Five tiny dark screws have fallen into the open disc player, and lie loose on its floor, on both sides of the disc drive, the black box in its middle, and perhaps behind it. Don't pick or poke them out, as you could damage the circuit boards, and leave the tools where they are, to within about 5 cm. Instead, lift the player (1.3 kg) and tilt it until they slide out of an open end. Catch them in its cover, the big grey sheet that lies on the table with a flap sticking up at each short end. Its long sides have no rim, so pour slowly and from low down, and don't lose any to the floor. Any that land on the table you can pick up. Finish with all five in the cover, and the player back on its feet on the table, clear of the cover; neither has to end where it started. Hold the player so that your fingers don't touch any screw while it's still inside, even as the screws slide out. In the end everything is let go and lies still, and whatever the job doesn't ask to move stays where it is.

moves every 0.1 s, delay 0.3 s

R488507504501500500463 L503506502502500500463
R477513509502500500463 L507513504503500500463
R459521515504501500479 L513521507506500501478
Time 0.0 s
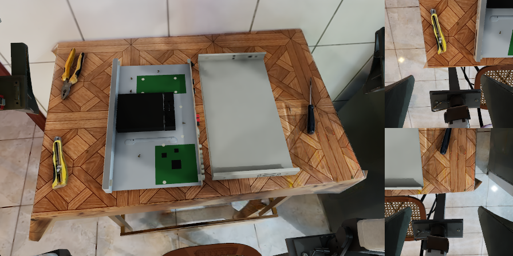C561 R597603332496590544600501508087 L423603314498589545600498508087

R448523517507502500500 L518523507508499501500
R442526517507504501500 L520526506509498501500
R444527517507506501500 L519527506509497501500
R445528518507508501500 L519529506508497501500
R445530520507508500500 L518529506508497500500
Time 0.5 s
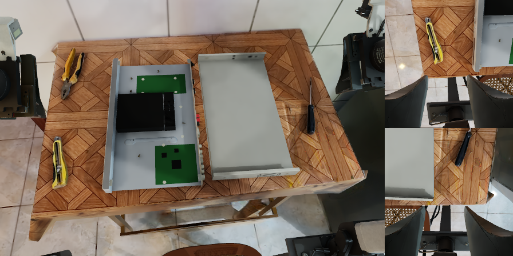C561 R582613339493589546599501513051 L427612318499587550600498506051

R445534522505508500500 L517529507509497500500
R445536522505507499500 L517529507509497500500
R445534523506507500500 L517528507509497501500
R444533523506506500500 L517528507508497501500
R445533523507506500500 L516529508508496501500
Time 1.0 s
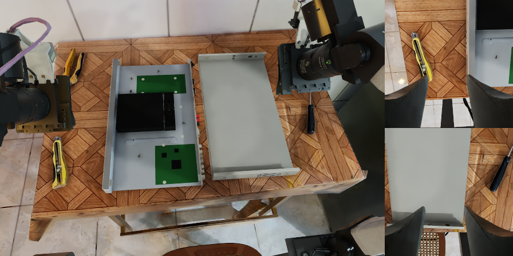C561 R556627347492584554599501513051 L435627322498580560600499505051

R443532524507506500500 L516529508508496501500
R441527526509505500500 L515529508509496501500
R438522530510505501500 L515528508509496501500
R442515530511505502500 L513526507508496501500
R447512528511505503500 L511524506506496501500
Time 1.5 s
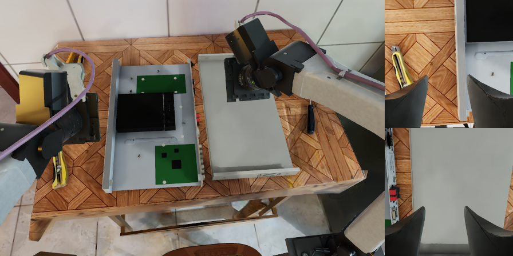C561 R529648356495582558599498511051 L444643327497571570600500505051

R460505522509504503500 L507520505504497501500
R469499518508504503500 L505516503503497501500
R480491514507503503500 L503507502502497500500
R486487511507503503500 L501502501
R489486509506502503500
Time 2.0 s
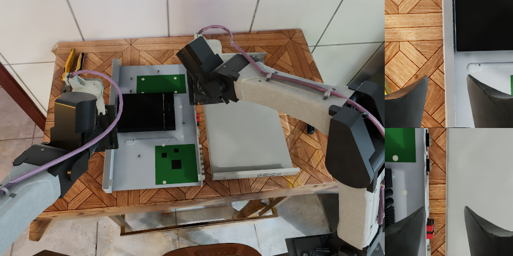C561 R512658363496578562599497510051 L449652330495565576600501506051

R490487508506501503500 L501499502
R489488508505501503500 L501499502
R491489506505501502500 L501499502
R492491505504501501500 L501498501
R496495502
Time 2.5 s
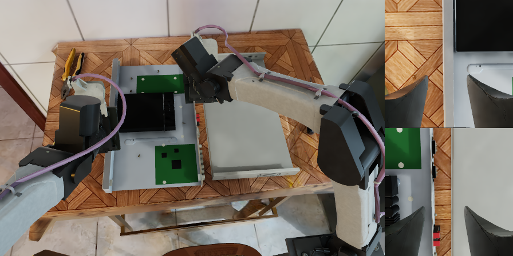C561 R510658365497577564600498508051 L449654330494564576600501508051

R498497502
hold
hold
hold
hold
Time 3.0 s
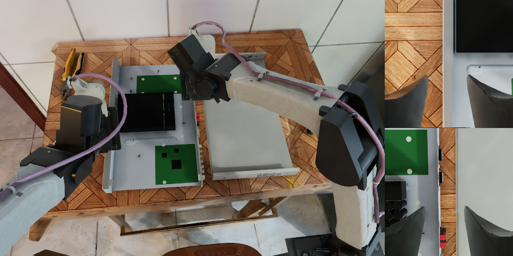C561 R508656366496574567600498507051 L449654330493564577600501509051

R494506501499500500487 L500509503
R489511501499500501487 L499519505
R491520501499499500492 L498530502
R495524500 L497533499496500501500
R500523500 L497527499497501501500
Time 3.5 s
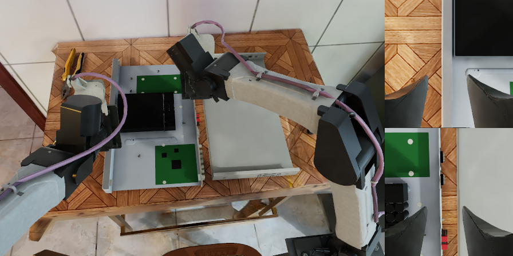C561 R507656367496574568600499507042 L449654332493562579600500509051

R504525497 L497522499
R507525494497500497500 L497516498
R508525494496500496500 L498514498
R508524494496500496500 L498512499
R508522495497500497500 L498513500
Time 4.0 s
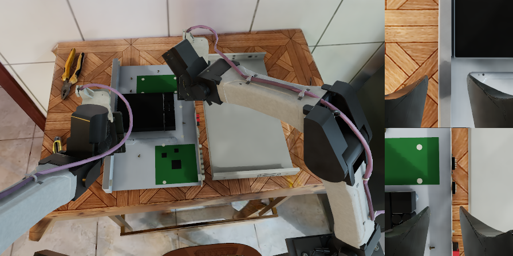C561 R503661369494572569600502507038 L450664333493562578600500509051

R508522496497500497500 L497514499
R509521495497500497500 L497512499
R509521495497500497500 L497511498
R510521495497500496500 L497510499
R510519495496500496500 L497508498
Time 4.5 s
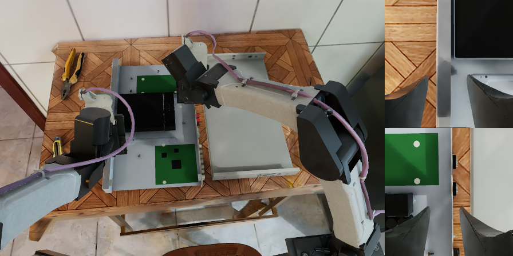C561 R503665370494572569600502507038 L450667334493562578600500509051

R510517495496500496500 L497506498
R510514495497500497500 L497504498
R510512495497500497500 L497504498
R510512495497500497500 L497504499
R510512495497500497500 L497504499
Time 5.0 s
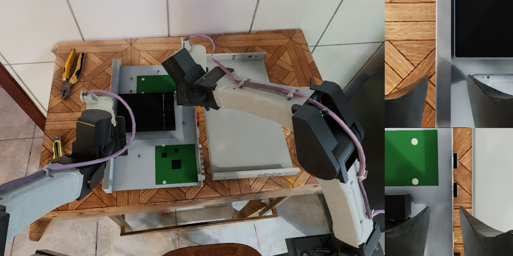C561 R503667370494572569600501507038 L450669334493562578600500509051

R508509496498499498500 L497503499
R505505497 L499502499
R502501499 L499502498
R501500498 L499502498
R501500498 L499502499
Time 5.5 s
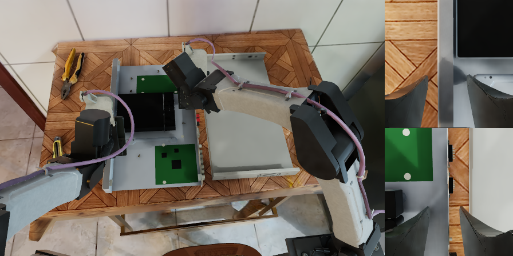C561 R504670368496574568600499507038 L449669334493563577600500508051

R502500498 L499502498
R501500498 L499502498
R501500498 L499502498
R501500498 L499502498
R501500498 L499502499
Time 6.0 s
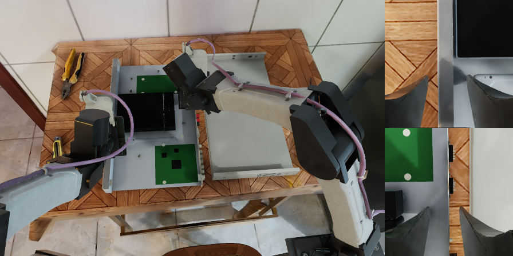C561 R504670368495573568600500507038 L449669334494563578600500508051

L499502499
L499502499
L500502498
R502499500499500500463 L499503499500500500460
R503500500499500500463 L498503499500500500460
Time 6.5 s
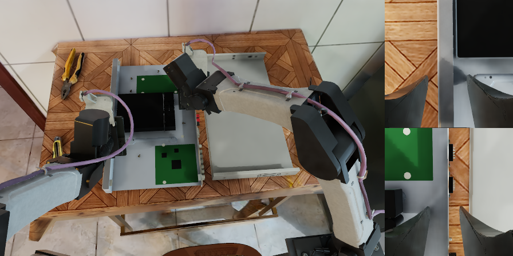C561 R504670368495573568600499508038 L449669334494563578600500508051

R504499502500501500483 L497504498499499501466
L500502497498500500484
L500502497498500500484
L500501497498500500484
L499501497
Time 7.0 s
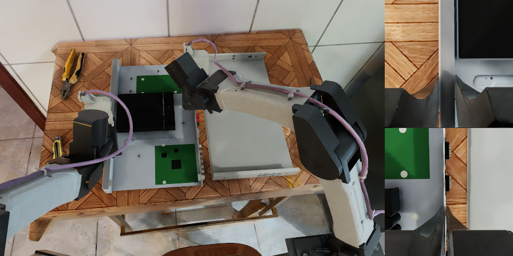C561 R505670368495574567600500508003 L449669334494562578600500508017

L500501498
L500500498
L499501498
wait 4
R500496501 L500497499
R501493501502500499498 L500495499501500500490
R501485502503501499498 L500487500
R502477503504501499498 L500480502504500501490
R502465505505502499498 L501469505506501501490
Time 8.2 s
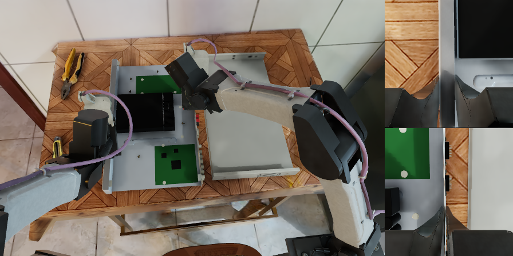C561 R505670368494575566600500509003 L448669333493563577600500508017

R504453510506503499498 L502458512508501501490
R504444516508503500498 L502449518509501501490
R504437522510503501498 L502444523511502501490
R504437524512504501498 L501444527514502502490
R503436527513504502498 L500444530515502503490
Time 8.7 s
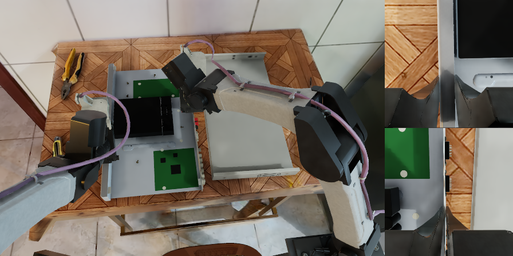C561 R504669364494578562599500511003 L448668328493569572600500509017

R502440529514504503498 L499447531517502504490
R501443530515504504498 L497449532518501505490
R500447528515504504498 L497452530517501505490
R501448527515504504498 L497453530517501505490
R501448527515504504498 L497453530517501505490
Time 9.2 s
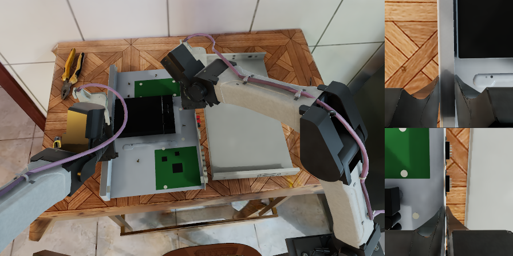C561 R505665363496581559599497511003 L449664327496572569599497510017

R501448527515504504498 L497453530517501505490
R501451525514504503498 L497455528516501505490
R502458519512504502498 L498463522514502504490
R503472512508503501498 L500475515509501503490
R502489504504503500498 L500489506504500502490
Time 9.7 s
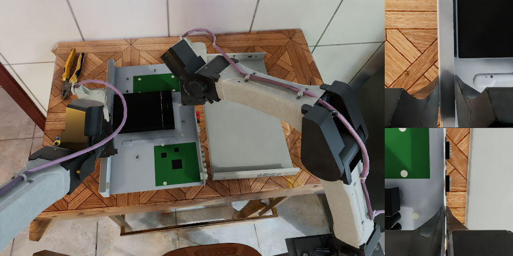C561 R504661366494578562599498511003 L449661330495569572600498509017

R501503500
R501507499 L499503499
R501506499 L499503499
R501506499 L499503499
R501506499 L499503499
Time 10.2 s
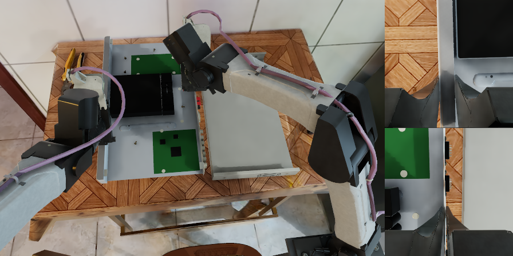C561 R504651370494572569600500509003 L448652335494561579600500507017

R501506499 L498503499
R501506499 L498503499
R501506500 L499503499
R501506500 L499503499
R502506500 L500503499
R502506500 L500503499
R506506502 L504503501
R510506504 L509503503
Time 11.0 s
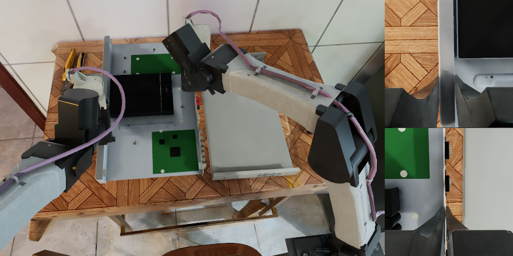C561 R504651370494571570600500509003 L448652335493560579600501508017

R521506509 L519503508
R531506514 L529502514
R539502518 L537500519
R544494520 L542496521500501497490
R540487517 L537492519501501497490
R540485517 L537490519502501497490
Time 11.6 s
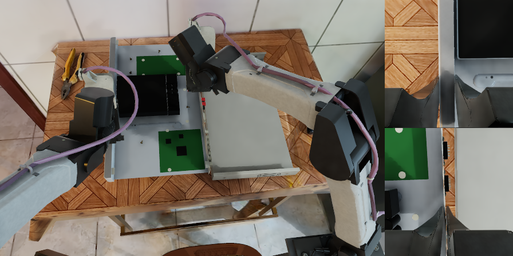C561 R511656373496573568600499507004 L455655338491562578600503509017

R540487517 L538493519
R542490517500497500498 L540495519
R544491518 L542497519
R543491518500497501498 L541496519
R543489518501497501498 L541496519
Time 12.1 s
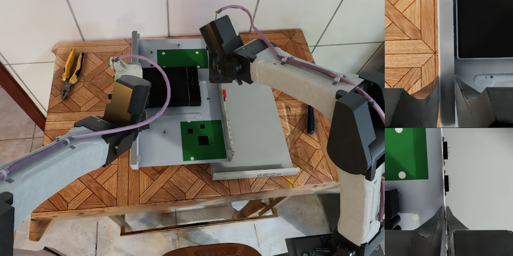C561 R524655380497573568600499506004 L468654346492561579600503508017

R529488511502497501498 L528495512
R529487512502496502498 L528496512
R531488514503496502498 L530496514
R536488517503496502498 L536497517
R539490517503496501498 L539501517
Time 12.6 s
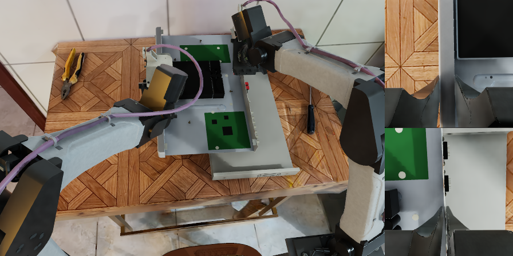C561 R540656387498575566600498505004 L483654353494561579600501507017

R538492517503496501498 L538504517
R529493514503495502498 L529504513
R524497513504495503498 L526508511501498500490
R521502512505494504498 L522512509
R516504510505494504498 L518516507502498501490
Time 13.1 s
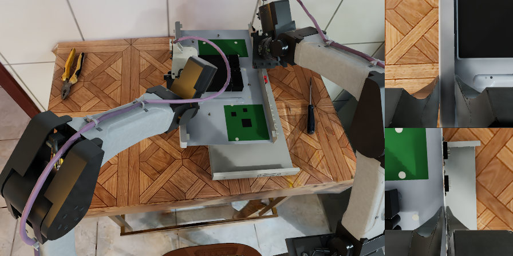C561 R555656394500574567600497503004 L498655361495561579600501506017

R510505506505494503498 L512518504502498500490
R502501503506494503498 L503515500503498500490
R497499501506494503498 L499513498503498501490
R495493499507494503498 L496509495503498501490
R495488497507494502498 L496505494504498500490
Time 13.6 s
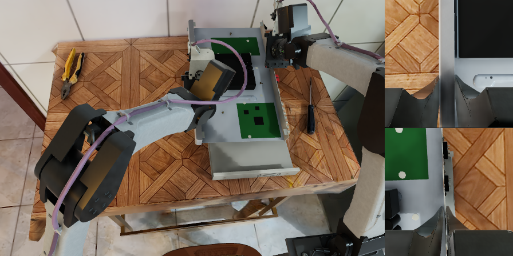C561 R564659398500571570600498503004 L507660365495557582600501506017

R496481495508494502498 L497500493505498500490
R496476495509494502498 L497496493505498500490
R495473495509494502498 L496493492506498500490
R493470495510494502498 L494490492506498500490
R491467495510493503498 L493487492507498501490
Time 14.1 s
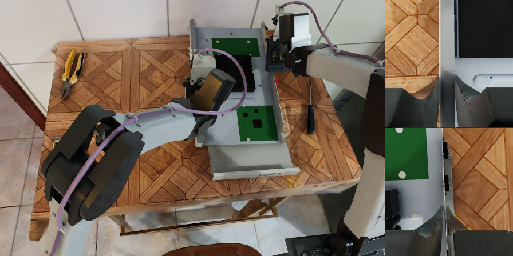C561 R565661398499567574600499502004 L508663366494552585600502506017

R489466494511493503498 L491485491507497502490
R488466494511493503498 L490484491507497502490
R488466494511493504498 L490484491506497502490
R487465493511493503498 L489484490506497502490
R486464493511493503498 L489483490507497502490
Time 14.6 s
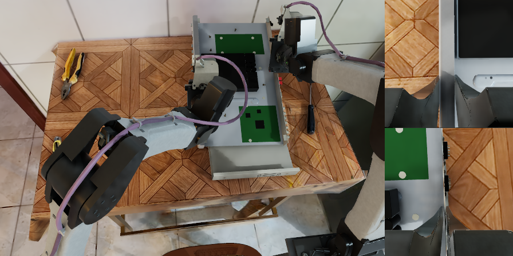C561 R567657397500561579600498502004 L509662365495544589600500505017

R486463493511493503498 L488482491507497502490
R486464493511492504498 L488482491507497503490
R486465492511492504498 L488482490507497503490
R486467492511492504498 L488484490506497503490
R486470493509492503498 L488486491504497503490
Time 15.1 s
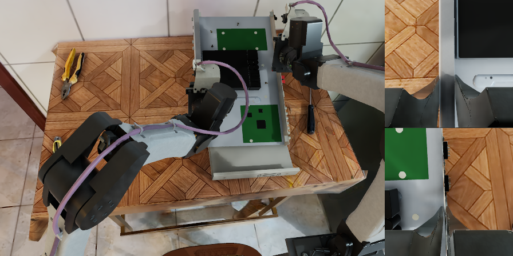C561 R567652395500554584600497501004 L510659364495537593600499505017

R486471494509493503498 L488487492504498503490
R485471494510493503498 L488487492504498502490
R486470493510492503498 L488487492505498502490
R486472494508492503498 L489488492503498502490
R486472495508492503498 L489487493503498502490
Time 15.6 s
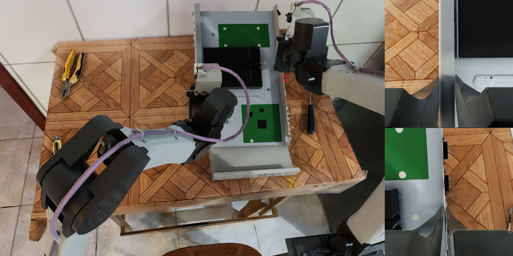C561 R568648394500549587600498501004 L510656362495530595600500505017

R486473495508492503498 L489488493503498502490
R486474495508492503498 L489489493502498502490
R486476496507492502498 L489490493501498502490
R486477497506492502498 L489491494501498502490
R486478497506492502498 L489491494501498502490
